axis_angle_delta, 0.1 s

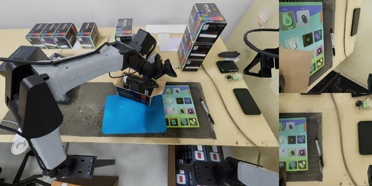R 274 -354 303, 45 0 -89, 1 -100 0, 98. L 342 -89 159, -1 -76 -65, 2 -65 76, 98. Camera 35 -4 563, 51 5 -86, 4 -100 -3

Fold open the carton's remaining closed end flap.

right gripper: 9.8
left position: 0.1 0.0 0.1; rotation: 0.04 -0.76 -0.65 1.0; gripper: 9.4
